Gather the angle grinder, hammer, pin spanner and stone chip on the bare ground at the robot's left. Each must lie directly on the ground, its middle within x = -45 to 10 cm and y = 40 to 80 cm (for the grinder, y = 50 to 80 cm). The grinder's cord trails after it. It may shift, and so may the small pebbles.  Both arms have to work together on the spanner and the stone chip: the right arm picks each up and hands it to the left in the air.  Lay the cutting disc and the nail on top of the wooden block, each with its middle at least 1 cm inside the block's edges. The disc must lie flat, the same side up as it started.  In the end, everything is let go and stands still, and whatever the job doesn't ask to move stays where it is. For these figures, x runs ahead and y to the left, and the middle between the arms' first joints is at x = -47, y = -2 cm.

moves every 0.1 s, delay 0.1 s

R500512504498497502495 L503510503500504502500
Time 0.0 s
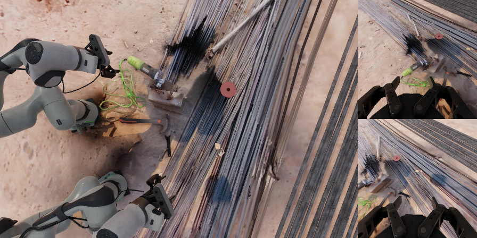C586 R492730191547586520542498409088e345686146 L430732330545587521540502408088e299691253

R501523508497494504495 L507520506500509505500
R501545516493489507484 L514538512501517509500
R503562522491484510489 L521553518501524513500
R502576526488479512476 L527565523501529516500
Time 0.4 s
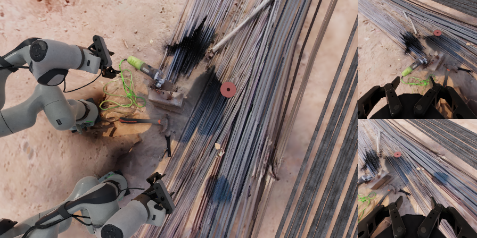C586 R491737194542589520547497412078e348684145 L431738331543589517531503405088e301688256

R502584527486477514486 L531571526501531518500
R498587525486477515476 L533573528502532519500
R495588522486477514488 L533571530503533520500
R488587518487478513479 L533569532503533520500
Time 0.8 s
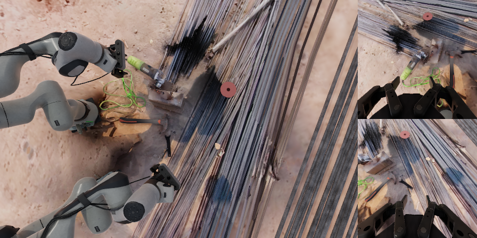C586 R488761202526595516565495424054e363672146 L437759336532595505501505400088e314674271

R482586515487478513489 L533569534504533520500
R476584512487479513479 L532569534504533520500
R474582510487478512488 L531570534504533520500
R479574507489482510485 L527564530504528517500
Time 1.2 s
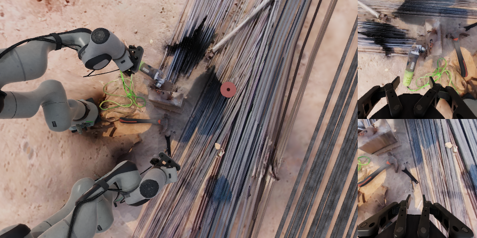C586 R482783206511599509578497438038e382662152 L443777341517598499472504404088e336664285

R484567505491485508495 L524558525503523514500
R491560503494490505500 L520554519502515509500
R495555502496493502500 L517551513500508504500
R499548501498495500500 L512544509500504501500
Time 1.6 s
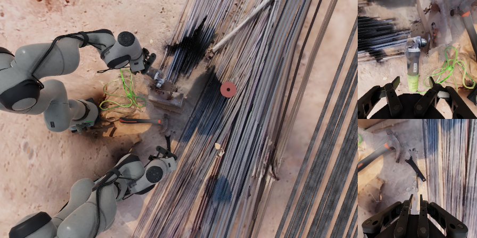C586 R475805208500600501587501450023e403657164 L449798348500600500447500415088e366663293

R500542501499497500500 L509539507
R500528500 L507524505
R501516501 L508512503
R502505502 L508503501
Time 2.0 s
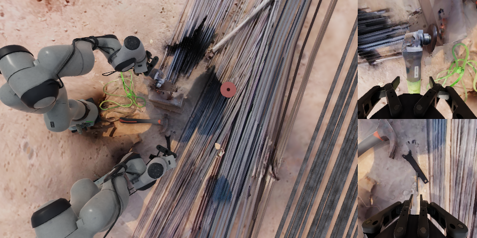C586 R474817208500600500588500452023e416658173 L449809350498600501446500416088e377666295

R504499503 L509498501
R504498504 L509497500
R503498503 L508498500
R502499503 L506499500
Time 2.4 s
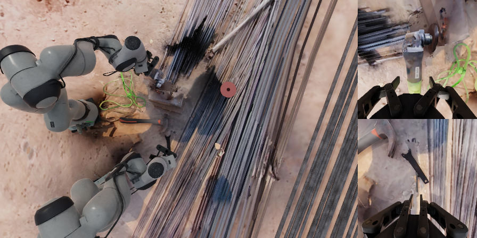C586 R475818208500600499588500452023e418658174 L450810350499600501446500416088e378666295

R501499502 L504500500
hold
hold
hold
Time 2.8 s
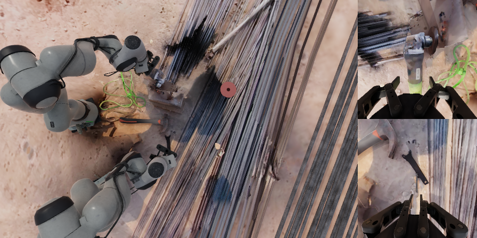C586 R475818208500600500588500453023e418658174 L451809350500600500445500416088e378666295

hold
hold
hold
hold
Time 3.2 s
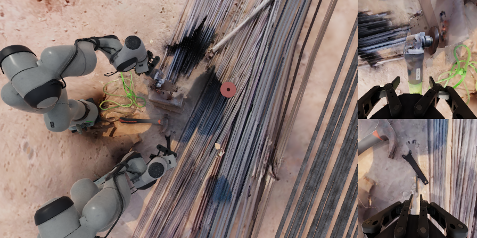C586 R475818209500600500588500453023e418658174 L451810350500600500445500416088e379667295

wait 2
L499503500
L500506500
L500507500
L499509500
L500509500
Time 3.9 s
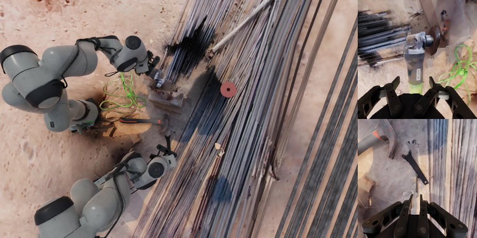C586 R475818209500600500588500453023e418658174 L451811350500600500445500416088e380667295

L500508500
R501502502 L501509500
R502505503 L501509500
R502506504 L501508500
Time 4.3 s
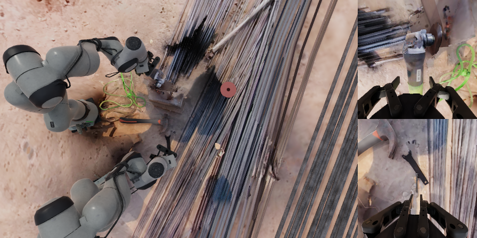C586 R475818209500600500588500453023e418658174 L451813351500600500445500416088e382668295

R503508504 L501508500
R503511505 L501509500
R504511504 L501508500
R505512505 L501509501
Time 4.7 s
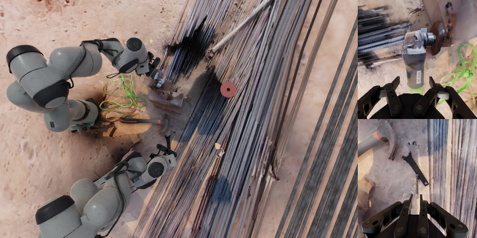C586 R475818210501600501588500453023e419659175 L452816351500600500445500416088e384669296

R505512506 L500509501
R505511506 L500508501
R504512506 L500508501
R504512507 L500509501
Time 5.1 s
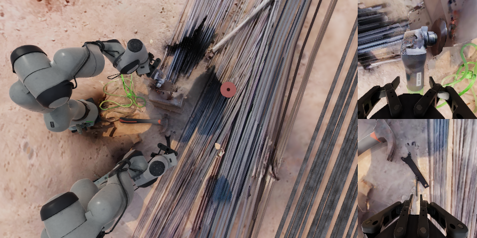C586 R476820211500600501588500453023e421659177 L452818351500600500445500416088e387670296

R504511506 L500508501
R504512506499499501500 L499508501
R505512507 L499509501
R504511506 L499508501
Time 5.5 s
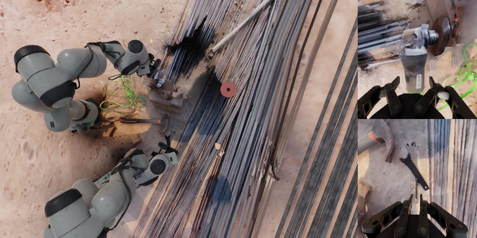C586 R477822212500600501588500453023e424660179 L452820351500600500445500416088e389671296

R504511506 L500508501
R503511505 L500509501
R503510504 L500508501
R502510503 L500508501
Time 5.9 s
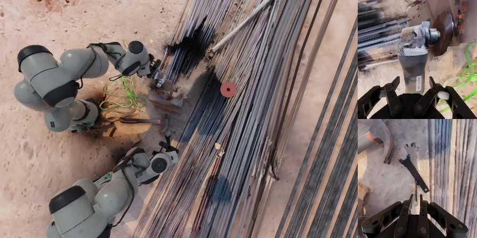C586 R478824213500600500588500453023e426661181 L452823351500600500445500416088e390672297

R502509503 L499509501
R501508502 L500508501
R501508502 L500508501
R501508502 L500509501
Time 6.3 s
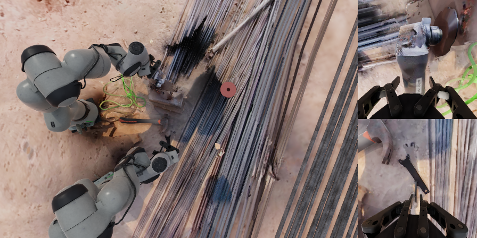C586 R478825213500600500588500453023e428662183 L452825351499600501445500416088e392673297

R501508502 L500508501
R501508502 L499505501
R501509502 L500503501
R501509502
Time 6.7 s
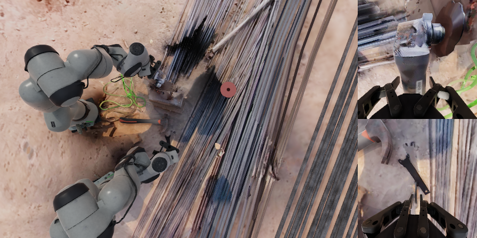C586 R478826214500600500588500453023e428662183 L452827351499600501445500416088e394674298

R501510501
R501510501
R501510501
R501512501
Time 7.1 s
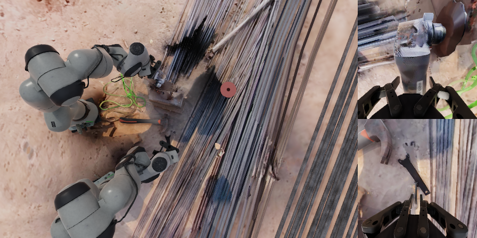C586 R478827214500600500589500453023e429663184 L452827351499600500445500416088e394674298

R500500500 L500500500
hold
hold
hold
